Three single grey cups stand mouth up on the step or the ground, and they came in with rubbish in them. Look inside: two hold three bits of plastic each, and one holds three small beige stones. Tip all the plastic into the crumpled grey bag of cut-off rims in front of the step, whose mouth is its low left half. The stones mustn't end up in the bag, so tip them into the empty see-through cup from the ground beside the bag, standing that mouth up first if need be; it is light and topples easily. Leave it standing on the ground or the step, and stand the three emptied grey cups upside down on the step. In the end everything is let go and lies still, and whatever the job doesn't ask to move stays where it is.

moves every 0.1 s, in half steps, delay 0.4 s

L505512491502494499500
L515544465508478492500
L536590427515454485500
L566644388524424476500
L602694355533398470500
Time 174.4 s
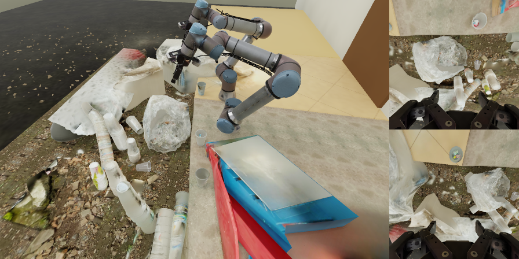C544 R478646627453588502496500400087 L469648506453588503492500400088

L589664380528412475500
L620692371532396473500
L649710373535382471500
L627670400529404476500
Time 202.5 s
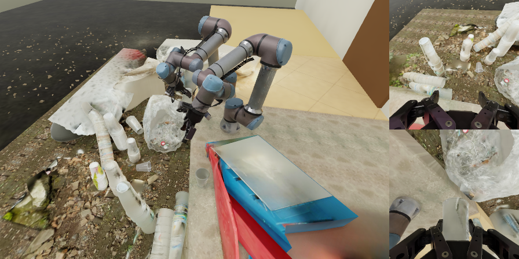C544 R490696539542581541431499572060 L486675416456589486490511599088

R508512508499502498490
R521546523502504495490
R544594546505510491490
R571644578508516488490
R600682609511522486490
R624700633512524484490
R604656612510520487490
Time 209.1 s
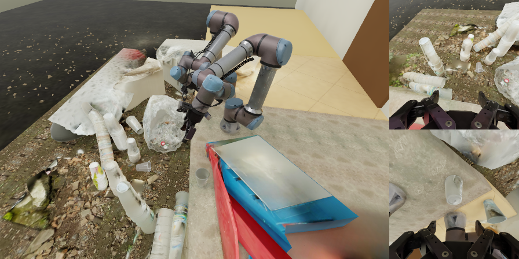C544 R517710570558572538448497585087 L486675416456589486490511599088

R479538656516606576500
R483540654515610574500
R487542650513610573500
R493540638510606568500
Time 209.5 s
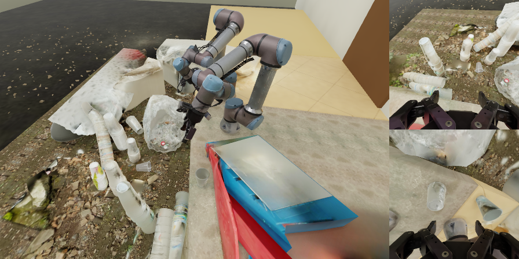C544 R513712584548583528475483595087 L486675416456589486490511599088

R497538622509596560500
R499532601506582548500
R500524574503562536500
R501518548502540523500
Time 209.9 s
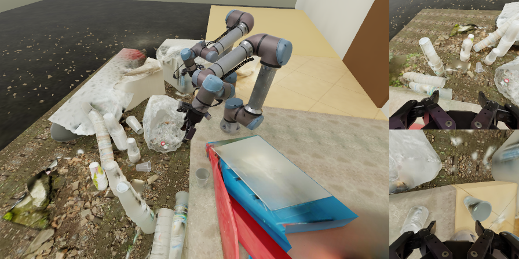C544 R511716602529594516524477594087 L486675416456589486490511599088

R501512528501524513500
R501508513501512506500
R501506506499506503500
R501504502
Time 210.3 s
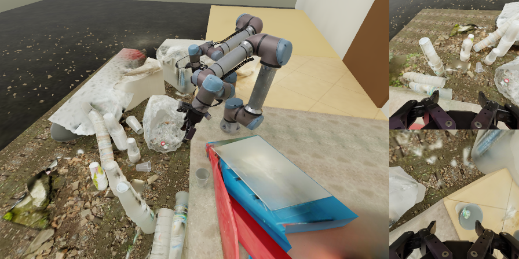C544 R511719615513599511560483579087 L486675416456589486490511599088

R501504502
hold
hold
hold
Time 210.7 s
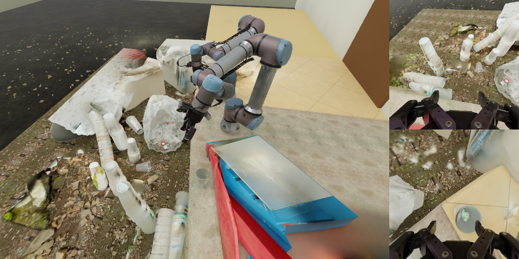C544 R511720617510599510566486574087 L486675416456589486490511599088

hold
R502510499500500500460
R503518501502500499460
R504528500502500499460
R505538502
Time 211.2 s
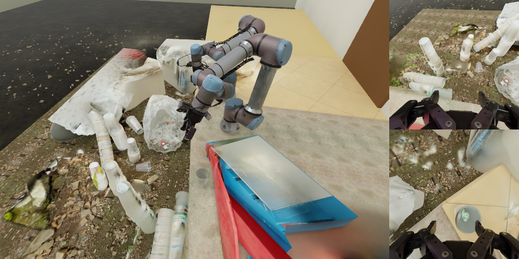C544 R511720617509599510566486574087 L486675416456589486490511599088

R503544503500500500460
R504546505500500500465
R504546505500500500478
R504540505500500500479
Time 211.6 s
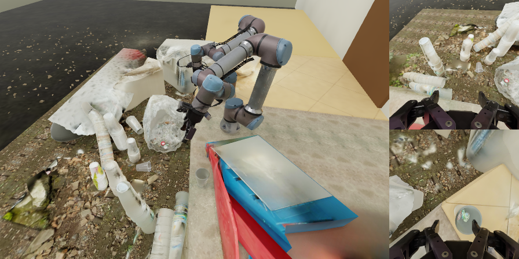C544 R511722617510599510566486574068 L486675416456589486490511599088

R503530503500500500462
R503518501500500500471
R501510502500500500474
R501506502500500500474
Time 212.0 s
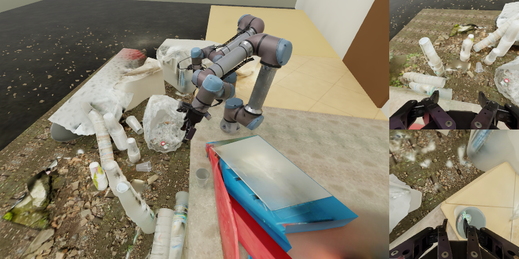C544 R511727618510599510566486574033 L486675416456589486490511599088

R500504500500500500485
hold
R500488500
R500476500
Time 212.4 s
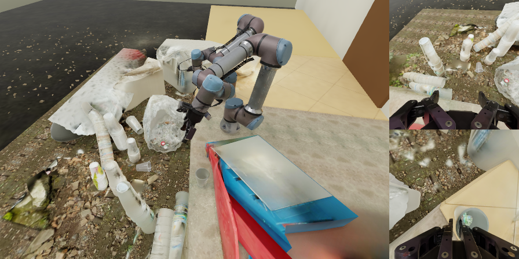C544 R512730618509599510566486574008 L486675416456589486490511599088

R500446500
R499418498
R500428500
R500444500
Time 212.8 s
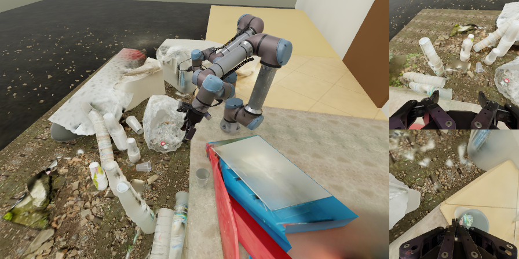C544 R512730618510599510566486574002 L486675416456589486490511599088

R500466500
R500482500
R500490500
R499494498
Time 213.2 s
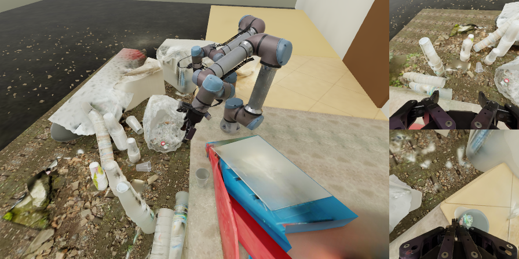C544 R512723618510599510566486574002 L486675416456589486490511599088

R499496498
hold
hold
hold
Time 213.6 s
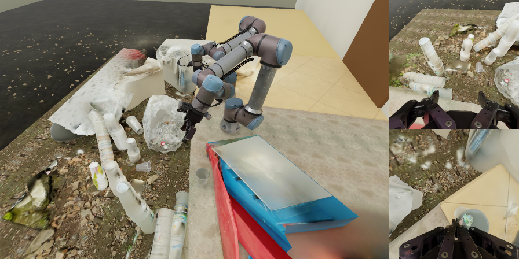C544 R512720618510599510566486574002 L486675416456589486490511599088

R498498496
R496492491498494496498
R493484479495488493498
R489474465491478489498
R483462451484470483498
R478450435480462478498
R472440421473456475498
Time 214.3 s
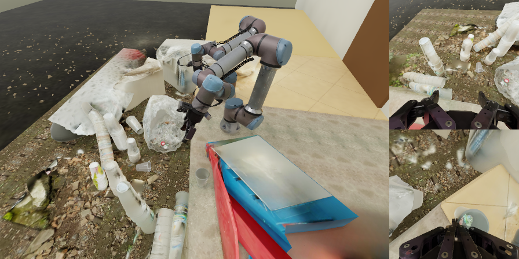C544 R512719618510599510566486574002 L486675416456589486490511599088

R463432407468448472498
R456424395461444471498
R447418384457438471498
R438414374450436472498
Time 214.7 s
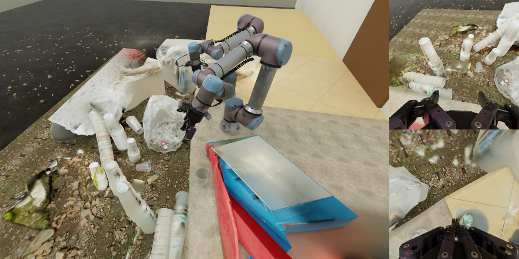C544 R510715612515599506556487582002 L486675416456589486490511599088

R429410368445434474498
R421410360439432476498
R413410357434434479498
R403412355430434480498
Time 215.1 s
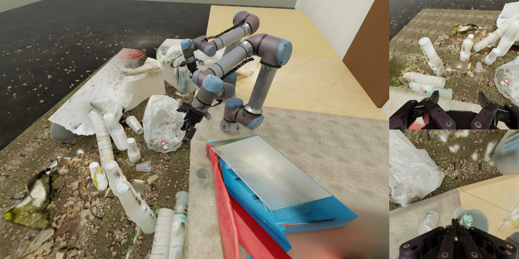C544 R505706600527596496535494594002 L486675416456589486490511599088

R396416353427438484498
R391422356425440489498
R385428358422446493498
R383434364424450496498
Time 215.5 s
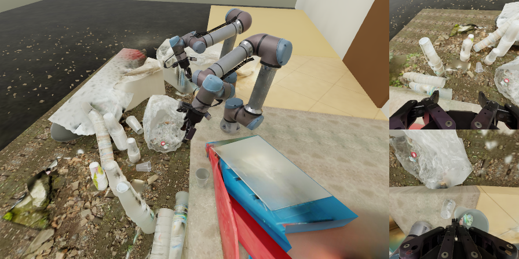C544 R496695583540590482508516598002 L486675416456589486490511599088

R382442371424456501498
R381448380427460504498
R385456389430466505498
R391464402435470507498
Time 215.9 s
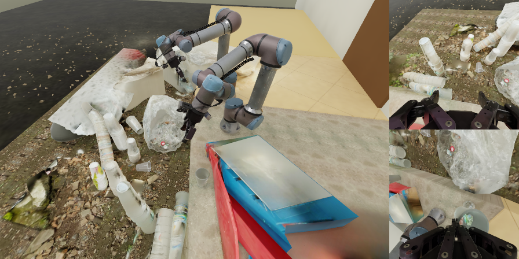C544 R483685566551580468485545588002 L486675416456589486490511599088

R400470411440476509498
R410478424447480508498
R422484438456486509498
R437488451464488507498
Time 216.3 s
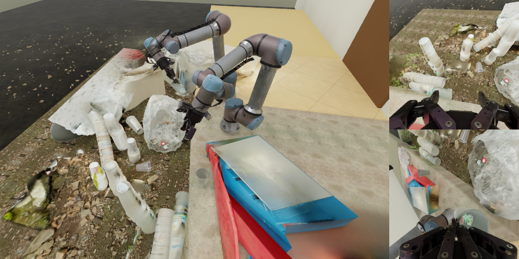C544 R470678550558568455471569566002 L486675416456589486490511599088

R452492466474492505498
R469496479484496503498
R482500488490498502498
R489502496
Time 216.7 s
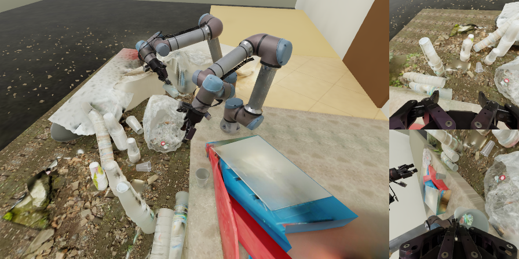C544 R459675541560558445464581546002 L486675416456589486490511599088

R496502500
R496502502
R496502502
R496502502
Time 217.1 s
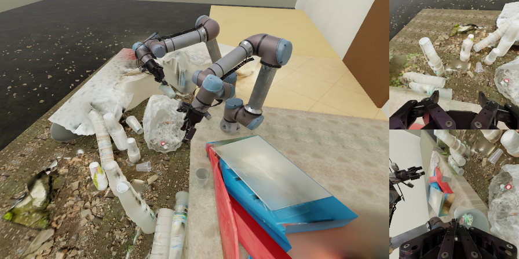C544 R454674537561555442461584538002 L486675416456589486490511599088

R496502502
R498502501
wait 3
L493502505501500502500
L476504519501504506500
L449508542502510514500
L419512573503518523500
L391514609507526530500
L373516648507534536500
